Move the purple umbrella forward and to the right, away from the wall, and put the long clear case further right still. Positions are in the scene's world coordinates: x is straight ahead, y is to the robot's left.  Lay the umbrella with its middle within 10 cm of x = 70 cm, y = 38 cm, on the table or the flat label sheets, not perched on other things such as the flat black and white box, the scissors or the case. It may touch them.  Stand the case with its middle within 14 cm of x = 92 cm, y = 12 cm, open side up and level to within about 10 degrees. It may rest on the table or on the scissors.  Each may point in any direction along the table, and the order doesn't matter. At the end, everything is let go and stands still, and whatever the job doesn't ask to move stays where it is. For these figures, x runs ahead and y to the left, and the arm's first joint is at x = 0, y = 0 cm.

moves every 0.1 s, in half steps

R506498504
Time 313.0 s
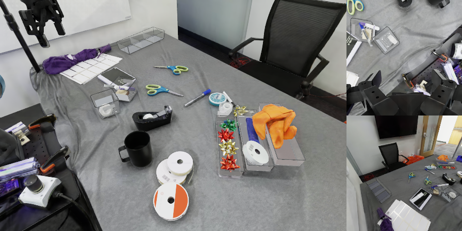C542 R407562405501600500490500401085

R520492515500496498500
R541486531502492498500
R562480552502486496500
R582480575504482496500
R597480597504478494500
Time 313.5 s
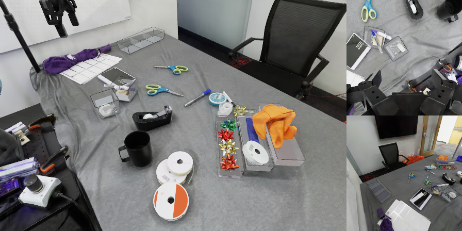C542 R420558415504600502499502400085

R608488621504476494500
R615498648504472492500
R615512674506470492500
R612528698506468492500
R601548719506468494500
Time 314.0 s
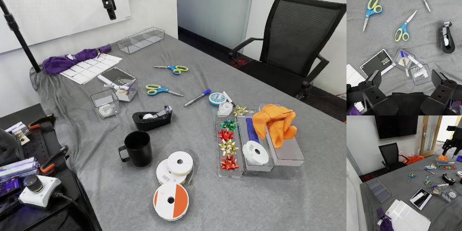C542 R446560453510599508522506403085

R585570735508466494500
R562592750508466494500
R536612755508466492500
R510628756508466492500
R484640748508466494500
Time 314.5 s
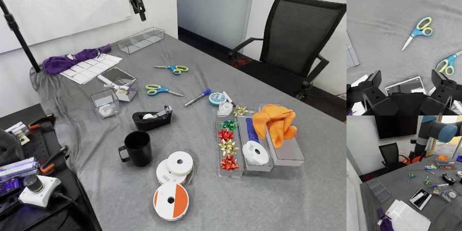C542 R457582510512598518547510412085

R461648735508468496500
R441652714508470496500
R430648690508472496500
R423640662506476496500
R422626634504480498500
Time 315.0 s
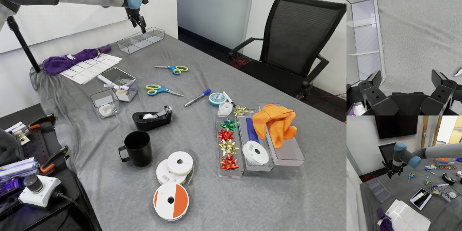C542 R444614555511596527566513426085

R429608604504484498500
R444584574502486500500
R463554543502492500500
R481528517
R492512502
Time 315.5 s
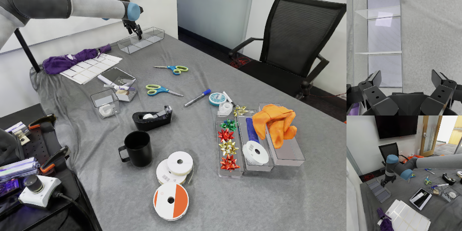C542 R435626568510595530571514431085

R496510498
R496510498
R496508498
R496508498
R498508498
R498506498
R498504500
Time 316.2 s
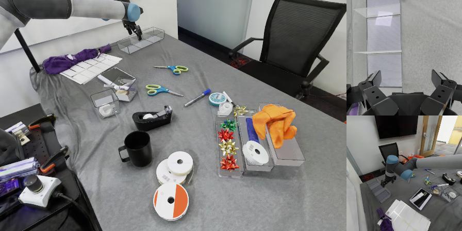C542 R434627568510595529571514431085

hold
hold
hold
hold
R500510506500498500460
R500520514500498500460
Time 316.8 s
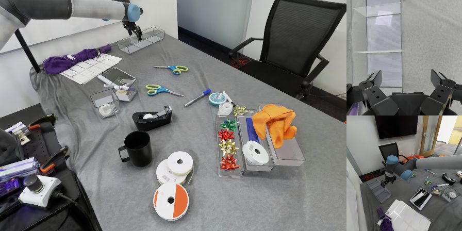C542 R434629569509595529571514431075

R501526520500498500460
R501520518500498500473
R502522514500498500488
R500526512
R500530512
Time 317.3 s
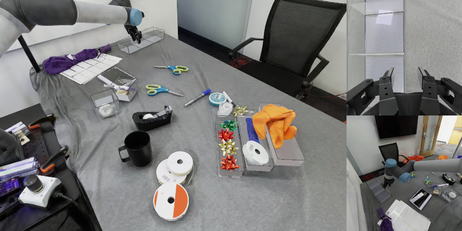C542 R434635572509595529572514432040

R500528512
R500528512
R502528512500498500500
R502518510
R502518508
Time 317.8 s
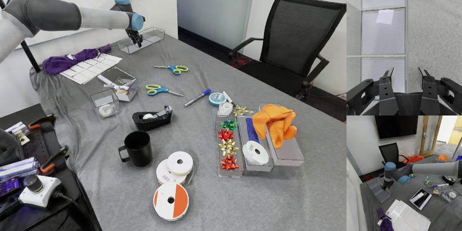C542 R434641574508595529573514433040

R500522506
R500530506
R500524506
R502512504
R502500502
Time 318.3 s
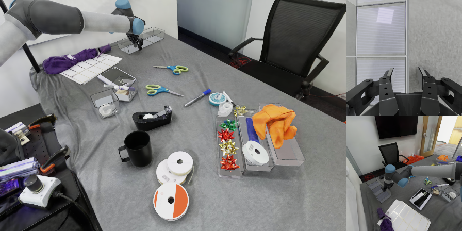C542 R434646575508595529573514433040

R502494502502500498460
R502492502502500498460
R502490502500500498462
R502488502500500500478
R502488502500500500493
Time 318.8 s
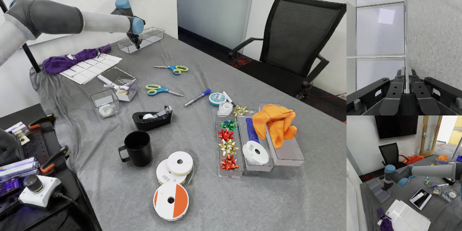C542 R434646575508595529573514433003

R502490502
R504488502
R504488502
R506470496
R510450492
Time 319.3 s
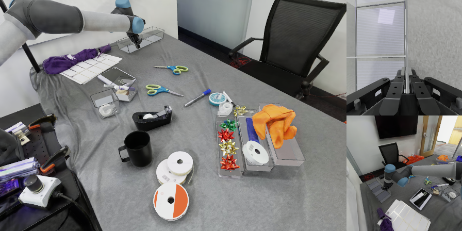C542 R434644574508595529573514433003

R523428475
R535420461
R537426457
R531440463
R517464481
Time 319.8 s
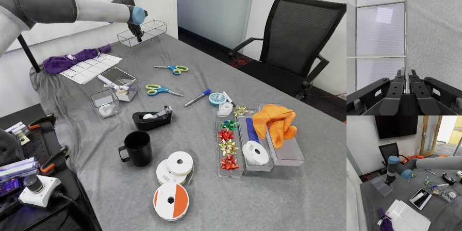C542 R440631567508595529573514433003

R508480490
R504490500
R502490500
R502490502
R502490502
R502492500
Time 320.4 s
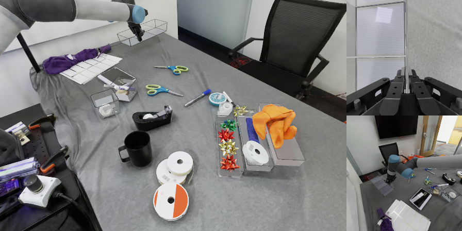C542 R441629566508595529573514433003

R502494500
R502496500
hold
hold
R537502473
R621508398498500500497
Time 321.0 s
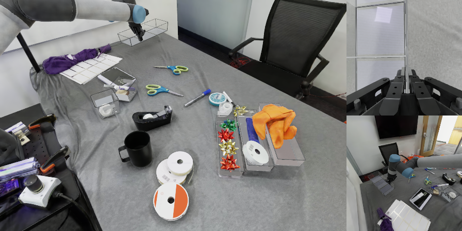C542 R445629563508595529573514433003

R719518295494500500497
R667514335
R675516291496500502497
R672520249496500502497
R649516279
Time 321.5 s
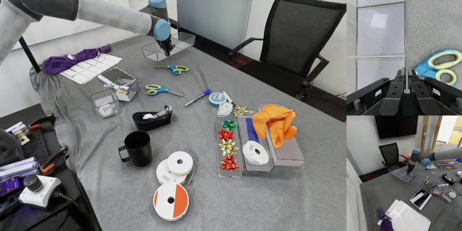C542 R488633514508596525573512433003

R602512317
R562510372
R549508393
R511502474
hold
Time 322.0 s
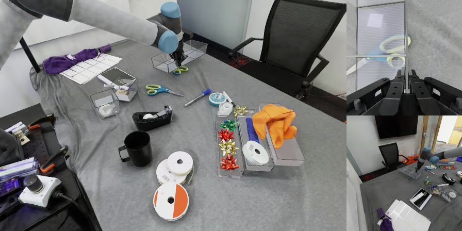C542 R499635492508597525573512432003

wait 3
R498512500
R498524500
R498536500
R498530500
R498522500
R498516500
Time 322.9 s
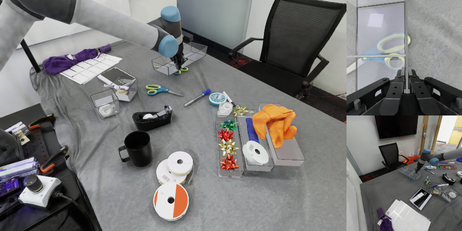C542 R499638492508596525573511432003

R498516500498500504527
R498514500498500502527
R498510500500500502527
R498510500500500500514
R498508500
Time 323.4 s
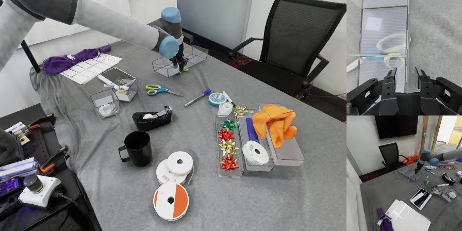C542 R499639492508597525573512432030

R498508500
R498506500
R498504500
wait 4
R498476500
R496450502
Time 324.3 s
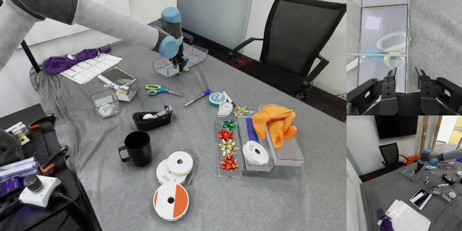C542 R499638492507597524573512432030

R480414507500500500540
R464392513500500500540
R453400517500500500540
R453424517500500500540
R472460509502500498528
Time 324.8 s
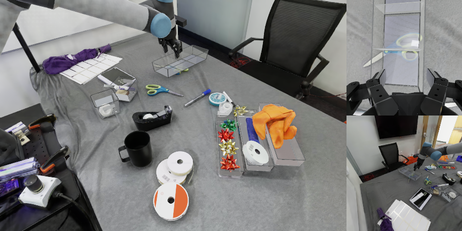C542 R490621495506597524573512432075

R488478504502500498516
R500492500
R500492500
R502492500
R502492500
R502494500
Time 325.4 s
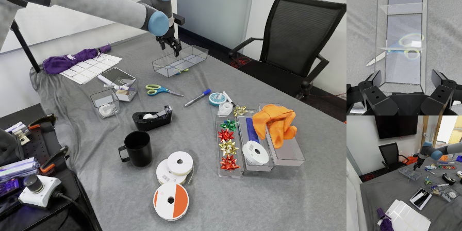C542 R489620495507597525573512432085

R500494500
R500496500
hold
hold
hold
R488500512
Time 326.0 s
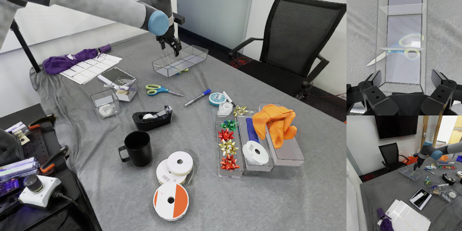C542 R489619495507597525573512432085

R453504541498502504500
R399508583494502508500
R342512619492504510500
R293516642490506510500
R249520648488508512500
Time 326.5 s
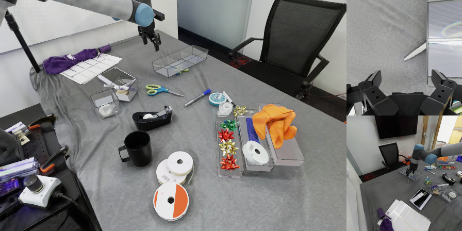C542 R458621518502598520570513430085

R215520643486508512500
R309514586490504506500
R300514572488504504500
R266516565486506504500
R294512556488506504500
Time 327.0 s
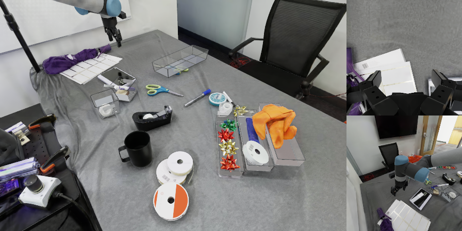C542 R404624540498599510566509425085

R301512538490506500500
R287512527490504498500
R227514525488506498500
R274510507488504498500
R328508495490504498500
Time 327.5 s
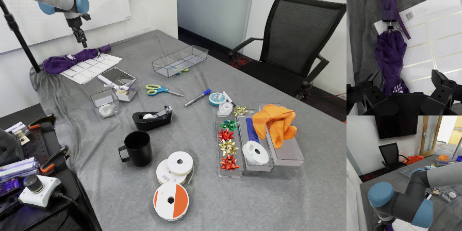C542 R356626545499600502563502422085

R394506493494502498500
R454504497
R488502498
hold
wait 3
R496514498
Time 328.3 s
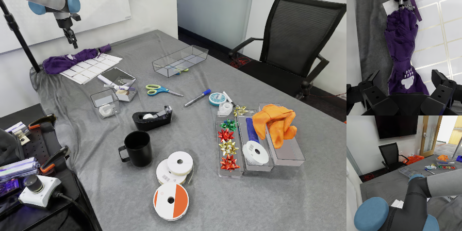C542 R346627544500600500562500422085

R492524498
R490534496
R492528496500498500500
R494532496
R492534496
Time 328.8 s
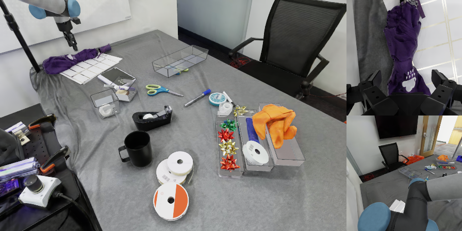C542 R344632544500600501563501422085

R490540494
R490538494498498500500
R492538492
R494540492
R494542492
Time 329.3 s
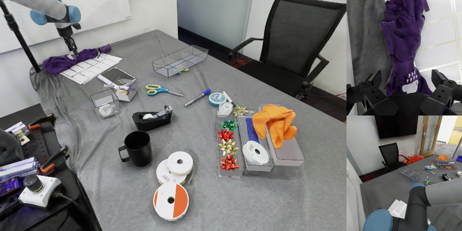C542 R343638543500600501563500423085

R494540494
R492538492
R492540492
R492542492
R494534494
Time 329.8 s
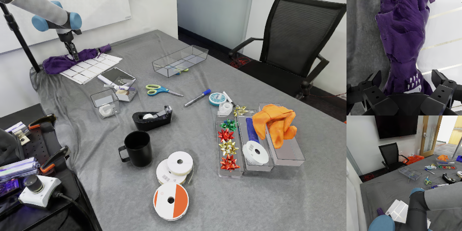C542 R342645542500600501563500423085

R496520494
R498510496
R500506496
R500502496
R500500498498500500460
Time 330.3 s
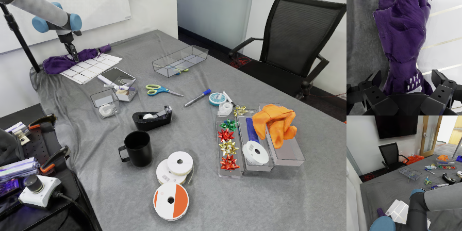C542 R341646541500600500563500423084

R500498498500500500460
R500498500500500500460
R500496496500500500460
R500498496498500500460
R500494498500500500460
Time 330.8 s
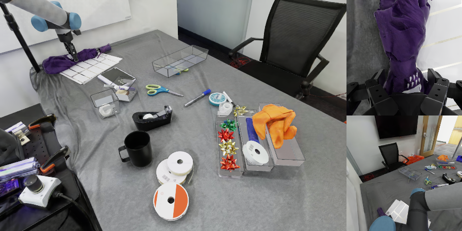C542 R341645541500600500563500423071

R506478500
R510460502
R530440503
R546432505
R552436506
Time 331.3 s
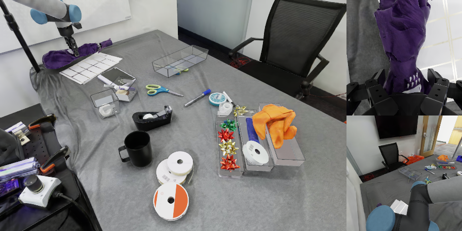C542 R346635541500600500563500423071

R544448505
R526470505
R514484504
R504494504
R504494504
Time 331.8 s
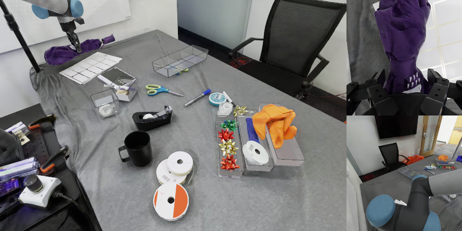C542 R351631541500600500563500423071

R502496502
R500496502
hold
R540502509500508500490
R639514526500530500490
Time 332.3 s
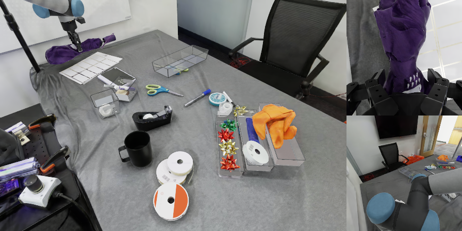C542 R356630542500600501561500421071

R763528536500556500490
R705526524498544500490
R732532503498550502490
R737536483498550502490
R705534484498544500490
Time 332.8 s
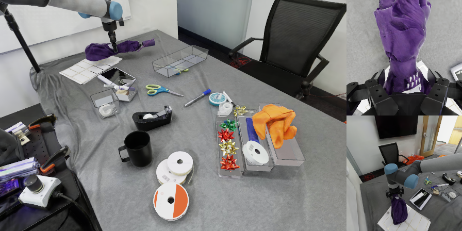C542 R411635545500600501525501403071

R615524482498524500490
R538516491498508500490
R530514493500506502490
R498512498
R498510498
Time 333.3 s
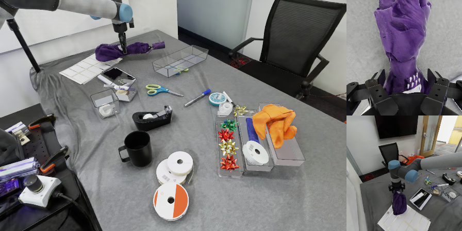C542 R421636544500600501518501402071

R498510496
R498510496
R498508498
R498506498
R500504498
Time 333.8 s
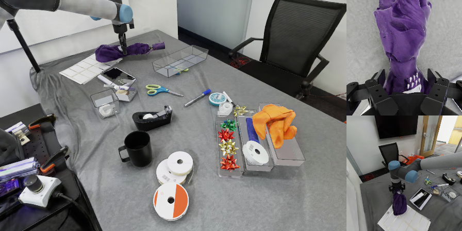C542 R420637544500600500518500402071

hold
hold
R500512500
R500524500
R500524500
R500526500
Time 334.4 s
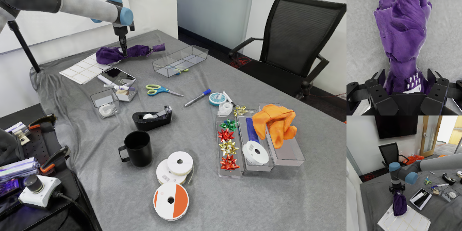C542 R420640544500600500518500402071

R498528500
R498526500
R498518498
R498512498
R498510498498500500514
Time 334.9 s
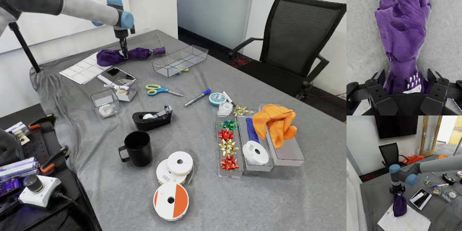C542 R420644544500600500518500402071

R498506498498500500514
R500504500500500500514
R500502500500500500509
hold
hold
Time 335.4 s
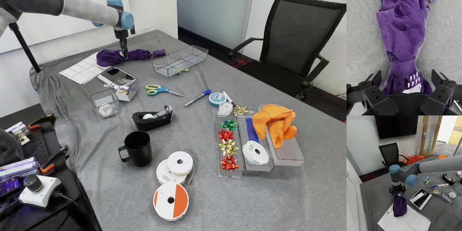C542 R420645544500600500517500402085

hold
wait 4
R502478502
R506456502
R512416502
R518392505
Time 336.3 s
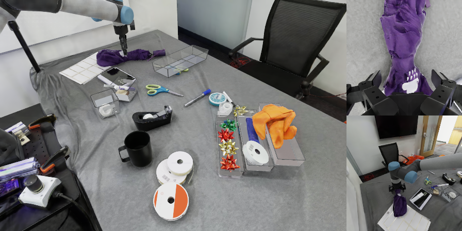C542 R421636544500600499517499402085

R520374505
R522374505
R518392505
R516412504
R510448502
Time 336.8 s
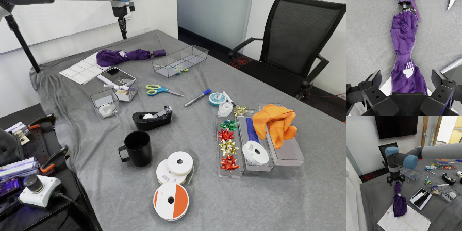C542 R425615545500600499518499402085

R506470500
R504486500
R504488500
R502488500
R502488500
R502492500
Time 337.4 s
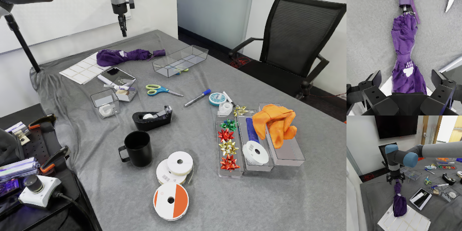C542 R425613545500600500517500402085

hold
hold
hold
hold
hold
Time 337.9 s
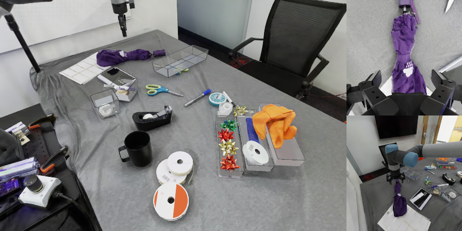C542 R425612545500600500517500402085

hold
hold
hold
hold
hold
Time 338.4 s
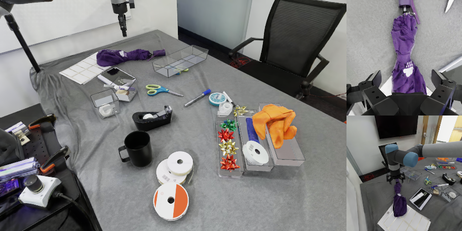C542 R425612545500600500517500402085

hold
hold
hold
hold
hold
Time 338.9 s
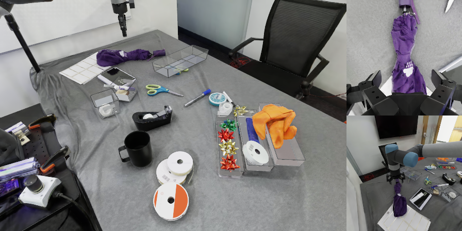C542 R425612545500600500517500402085

done
